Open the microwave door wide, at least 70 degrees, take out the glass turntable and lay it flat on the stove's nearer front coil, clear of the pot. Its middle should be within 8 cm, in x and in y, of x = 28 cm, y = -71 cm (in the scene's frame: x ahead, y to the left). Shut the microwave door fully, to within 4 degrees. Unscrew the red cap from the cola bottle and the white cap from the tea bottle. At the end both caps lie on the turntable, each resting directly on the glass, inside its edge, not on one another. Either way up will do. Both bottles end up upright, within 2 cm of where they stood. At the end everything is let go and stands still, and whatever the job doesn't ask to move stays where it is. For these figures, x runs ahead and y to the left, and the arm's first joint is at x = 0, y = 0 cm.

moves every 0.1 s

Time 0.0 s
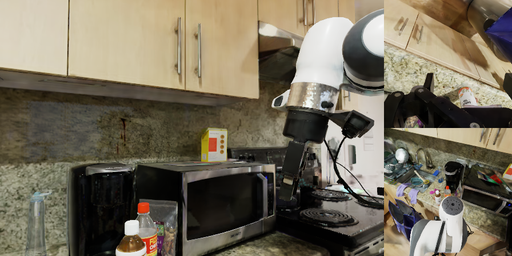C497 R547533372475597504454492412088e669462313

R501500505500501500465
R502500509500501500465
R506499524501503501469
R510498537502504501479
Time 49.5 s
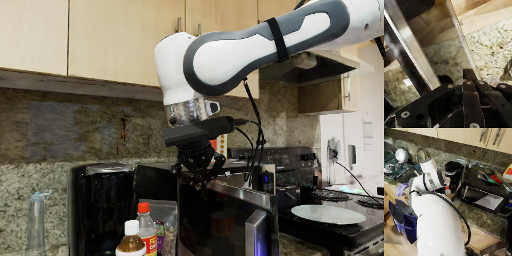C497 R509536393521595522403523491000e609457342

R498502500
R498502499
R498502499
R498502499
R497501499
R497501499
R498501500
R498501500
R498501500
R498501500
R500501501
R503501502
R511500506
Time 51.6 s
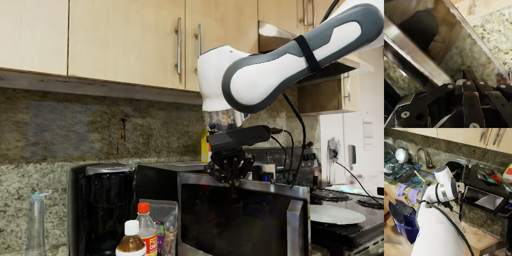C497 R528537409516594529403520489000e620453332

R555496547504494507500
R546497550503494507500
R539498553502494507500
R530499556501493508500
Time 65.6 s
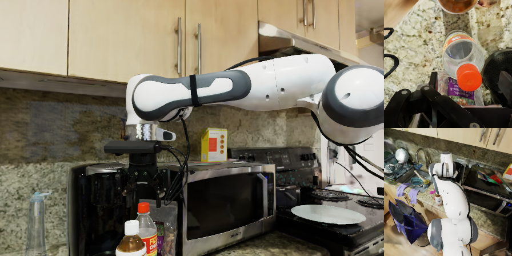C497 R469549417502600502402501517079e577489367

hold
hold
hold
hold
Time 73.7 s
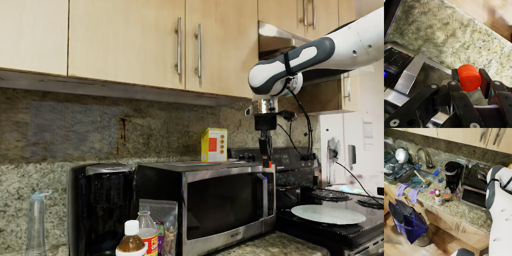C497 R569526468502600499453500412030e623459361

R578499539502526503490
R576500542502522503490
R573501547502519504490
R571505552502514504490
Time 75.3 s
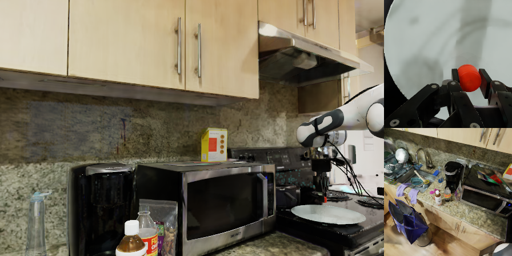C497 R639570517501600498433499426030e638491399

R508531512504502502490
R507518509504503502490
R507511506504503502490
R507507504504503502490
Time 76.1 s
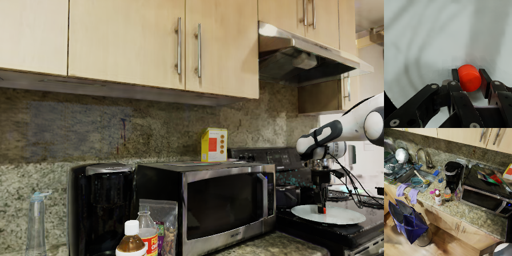C497 R639580520500600498433499425030e638495402

R508499502503503502490
R508499502503503502490
R508499502503503502490
R508499502503503502490
R507499501503503502490
R504499499502502502490
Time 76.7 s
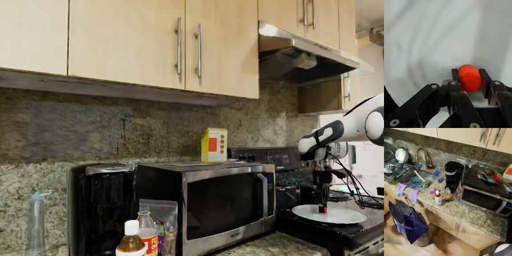C497 R642580521500600501432501426030e639495401

R501499496
R498499495
R497499495
R497499495
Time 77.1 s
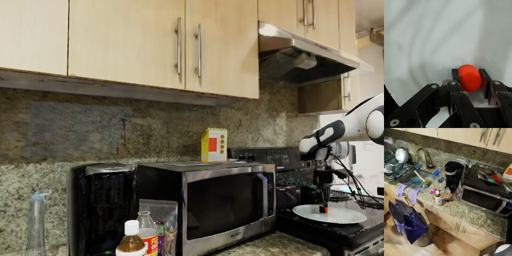C497 R642580521500600502432502426030e639495401

R497499495
R497499495
R497499495
R497499495
R497499495
R497499496
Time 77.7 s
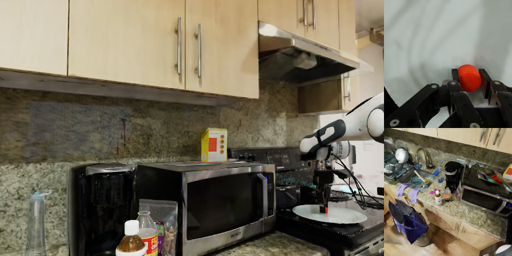C497 R642580521499600502432501427030e640494401

R497499497
R498499499
R498499499
R498499500
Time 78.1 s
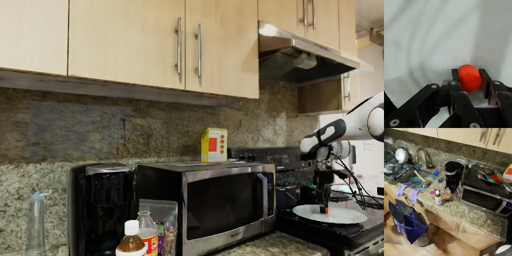C497 R642580520499600502432500427030e640493400

R498499500
R498499501
R498499501
R498499501500501500518
R498499501500501500518
R498499501500501500518
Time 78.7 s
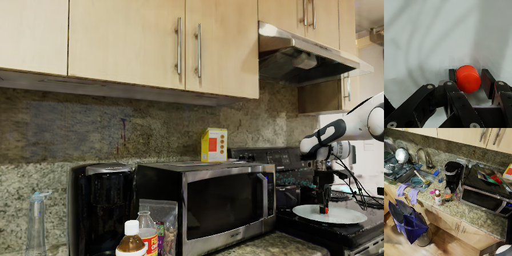C497 R642581520499600501432500427042e640493400

R499498502500501500511
R499496503
R499495503
R499495503
R500495503
R500496503
R500496503
R500496503
R500496503
R500491503
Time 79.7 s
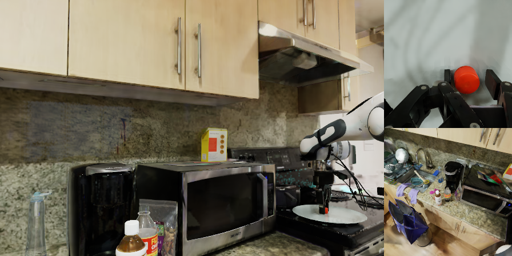C497 R641581519499600501432500427048e640493400

R500487503
R500473503
R500462502
R496445497
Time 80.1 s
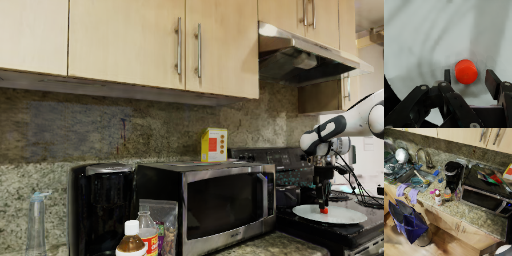C497 R642576520499600502431501427048e640492399

R492432492
R482422482
R474416473
R464418463
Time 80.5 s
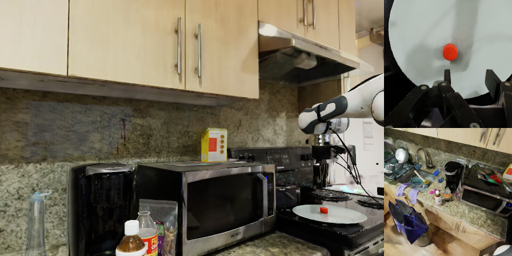C497 R636551516498600503431501427048e638483393

R457422456
R446438447
R439452441
R433470436
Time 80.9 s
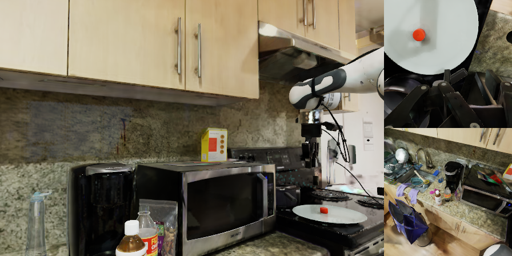C497 R622532505497600503432501427048e633472384

R430482433498501498500
R429491433498502498500
R429494435499503499500
R430496438500506499531
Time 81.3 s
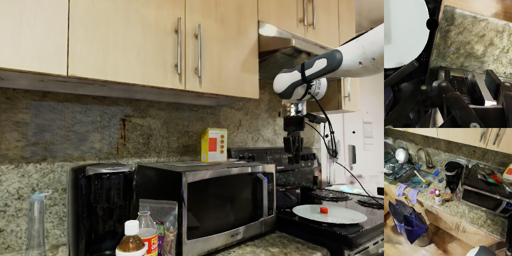C497 R594526484498600500431499427050e627462368

R431497441501508499531
R430499443502511499527
R429501444502513500517
R428502445502515500508
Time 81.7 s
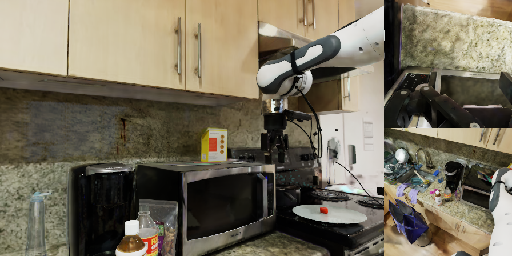C497 R571526465499600500424499435079e623458357

R429503447502516500500
R428503448502517500500
R427503449502517500500
R426502451502517501500
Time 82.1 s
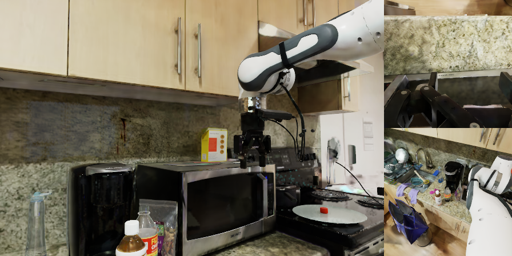C497 R547527446500600500415500448079e619456350

R426502452502518501500
R426501454502518500500
R425501455502518500500
R423502458502517500500
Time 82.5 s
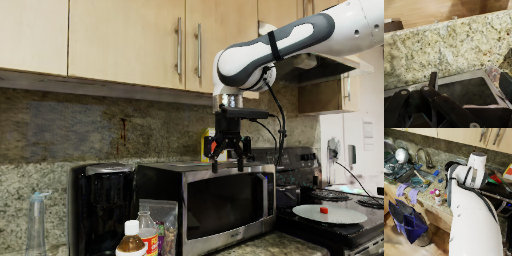C497 R524528426500600500407500464079e615456348

R420502461502517500500
R417502463502517500500
R415502464501517500500e453525526
R414502463500517500500e446530526
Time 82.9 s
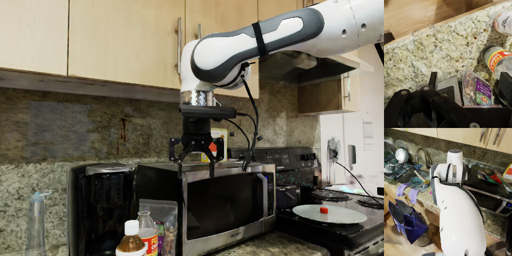C497 R501529409498600502402499480079e607460351

R415503463500517499500
R422503467500516498500
R427503472500516497500
R439504481500514497500
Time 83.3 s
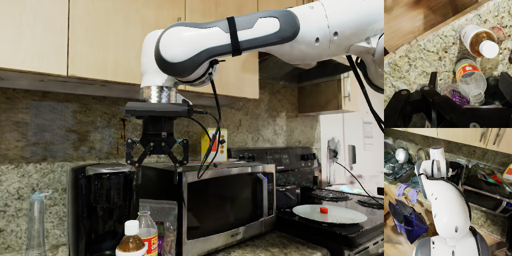C497 R479530393498600501400499495079e594467354

R448506488500512498500
R463515498500508498500
R475523504501506498500
R486524510501504498500
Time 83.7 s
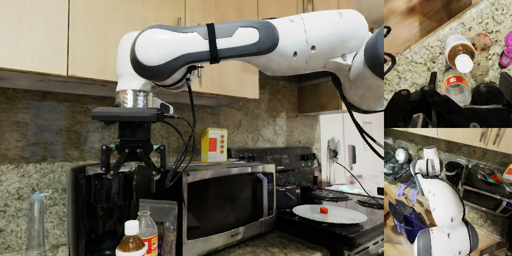C497 R469534388499600500400499502079e585474356

R491522512502503498500
R492513512502502499500
R493507511503501500500
R493503510503501500500
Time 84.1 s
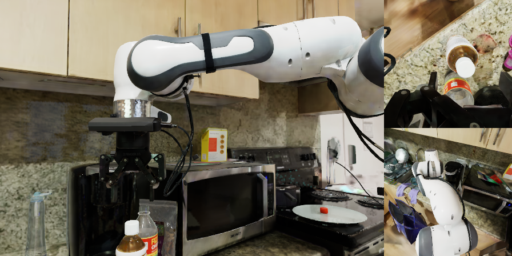C497 R469538388501600499400501503079e584476357

R493502510503501500500
R494502510503501500500
R494502510503501500500
R494502510503501500500
R494502510503501500500
R494502510503501500500
R494502509
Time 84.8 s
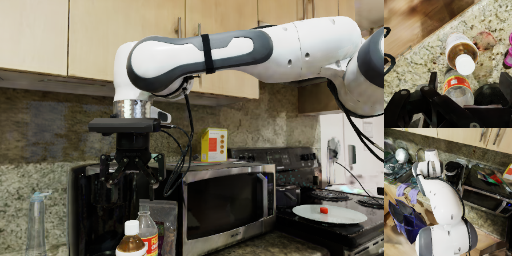C497 R469538390501600500400501503079e583476357

R494501506
R495501503
R497500501
hold
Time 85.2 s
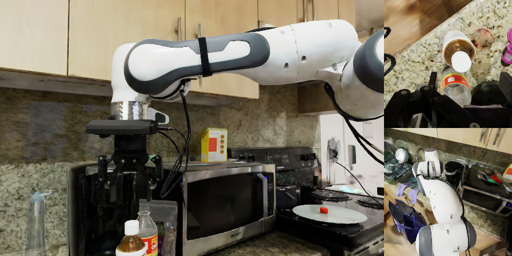C497 R467539391500600502400500504079e582477357

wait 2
R502500500
R502500500
R502501500
R502500500
R502500499
R502500499
R503503499
R503505499
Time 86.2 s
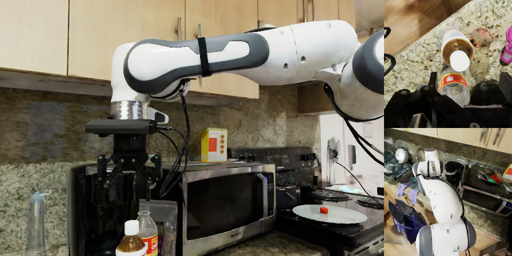C497 R467539391500600502400500504079e582478357

R504512499
R505519499
R505527498
R505532498
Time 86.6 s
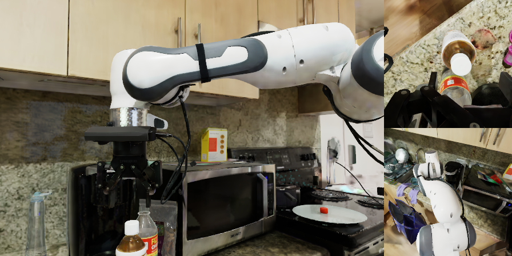C497 R467543391501600501400501504079e582478357

R505532499
R506530499
R506523500
R507516500
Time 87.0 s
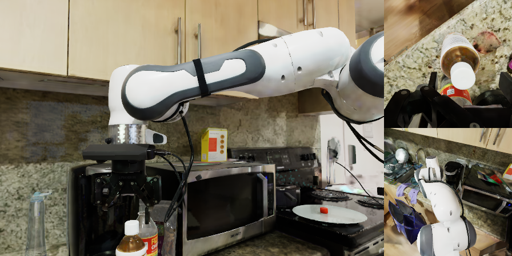C497 R466551390501600501400501504079e581478358

R506509501
R506505501
R506502501
R506502500
R506502500
R506502500
R506502500
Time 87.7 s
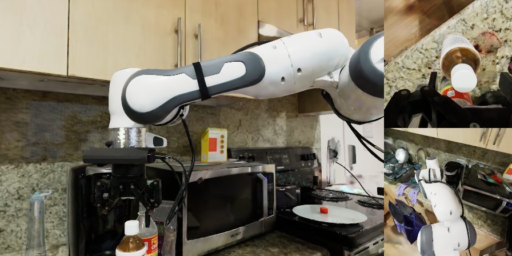C497 R466553391501600501400501504079e582478358

R506502500
R507501500
R506499499
R505498498
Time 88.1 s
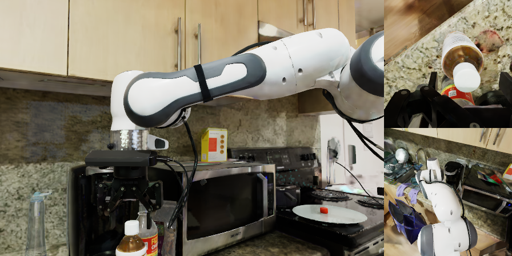C497 R467554391501600502400501504079e582478358

R503497497
R503498497
R502498497
R502498497
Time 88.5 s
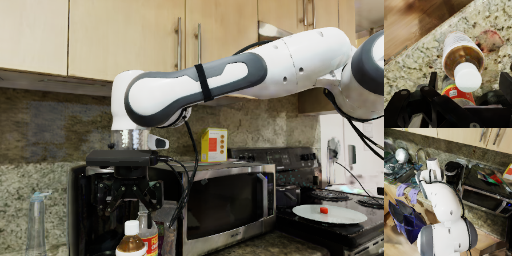C497 R468554391501600502400501504079e583477358

R502498497
R502498497
R502498497
R502498497
R502498498
R502498498
R501498499
hold
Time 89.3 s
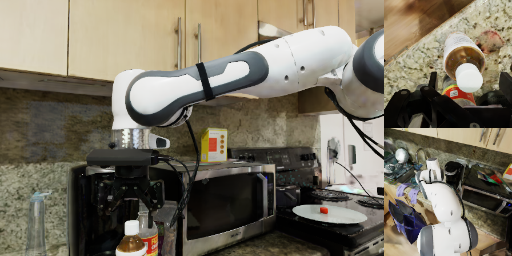C497 R468553391501600502400501504079e583477358

hold
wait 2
R500500499500500500460
R500500499500500500460
R500500499500500500460
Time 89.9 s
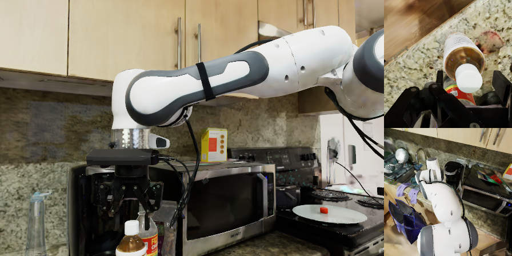C497 R468553391501600502400501504065e583477358

R500500500500500500460
R500500500500500500460
R500500500500500500460
R500500500500500500465
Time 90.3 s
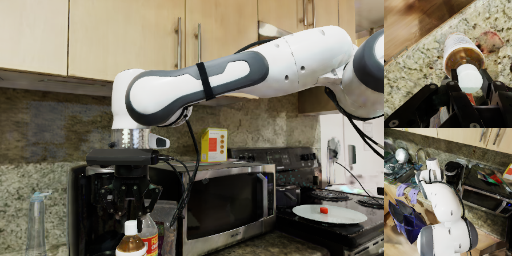C497 R468553391501600502400501504032e583477358

R501500500500500500468
R501500500500500500468
R501500500500500500468
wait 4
R500502501500496500490
R500505501500492500490
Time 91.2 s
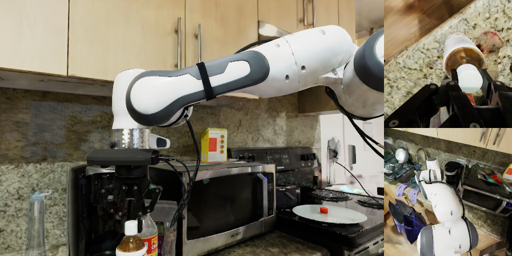C497 R468553391500600502400500503032e584476358

R500505503500474500490
R501505505500458500490
R501505505500442500490
R500505506500433500490
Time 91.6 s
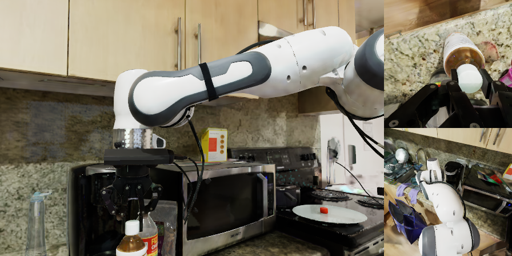C497 R468553391499600501407500463032e585476359

R500505505501428499490
R499505505501426499490
R498504504500427500490
R497503504499429500490
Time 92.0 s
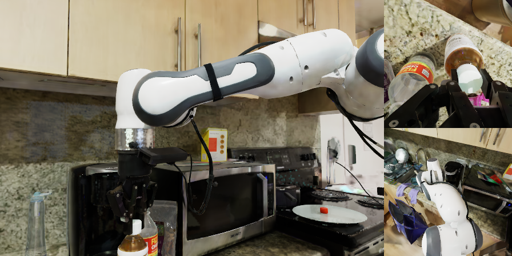C497 R469553391499600501456501410032e586476361

R496500505499434500490
R496498506500439500490e496507506
R496496506500446500490e495507504
R496493505500451499490
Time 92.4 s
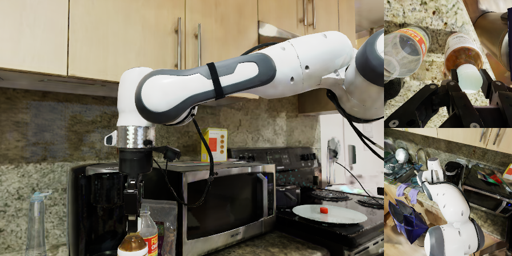C497 R469552391497600501515501401032e587476363

R496489504499460499490
R496485504499467499490
R496481504499475499490
R496479504499481499490
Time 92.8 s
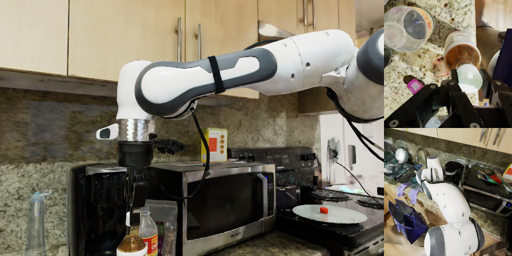C497 R468547390497600500545502411032e587476363

R496479503499488499490
R496480503499493499490
R497486504499495499490
R497492505499497499490
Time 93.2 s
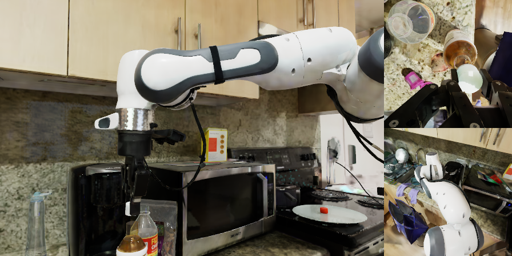C497 R468542390497600500551502414032e587476362

R497497505499497498490
R497499505499497498490
R497499504499497499490
R495499504
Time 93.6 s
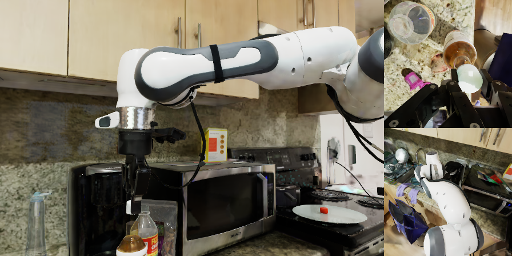C497 R469542390498600500551501414032e587476362

R495499504
R495500504
R495500504
R495500504
R495500504
R495500504
R495499504
R495499503
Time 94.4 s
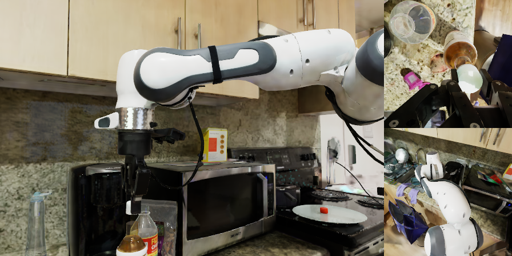C497 R468542390498600499553500415032e586477363

R496498502
R497498502
R498497501
R498497501
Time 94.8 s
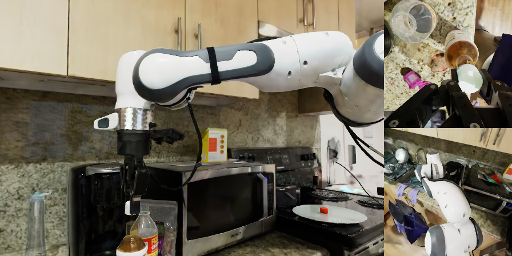C497 R468542390498600499553500415032e586477363

R499497501
R499498501
R499498501
R499498501
R499498501
R499498501
R499498501
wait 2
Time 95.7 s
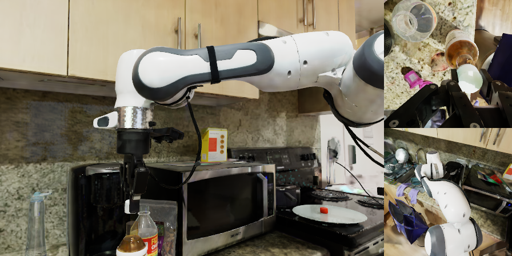C497 R468542391498600499553500415032e586478363

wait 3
R504498500
R509496500
R521489500
R534482500
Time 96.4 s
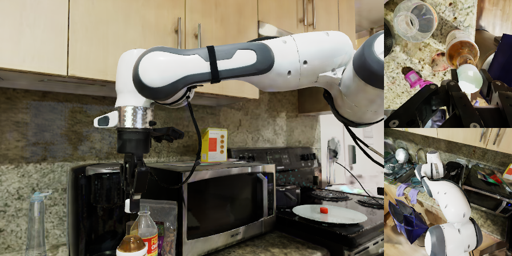C497 R468541391498600499553501415032e587477363

R551477504500503499490
R564475507500506499490
R573481519500512500490
R578489530500517500490
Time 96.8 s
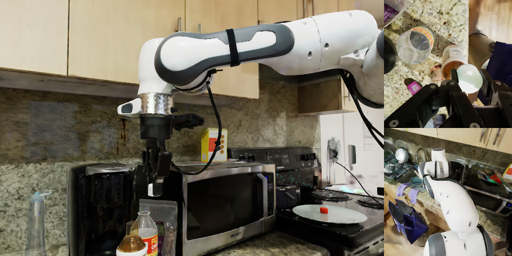C497 R482533397499600498548499412032e597468360

R582496541501522500490
R584500548501525500490
R585502551501528501490
R585501552502529502490
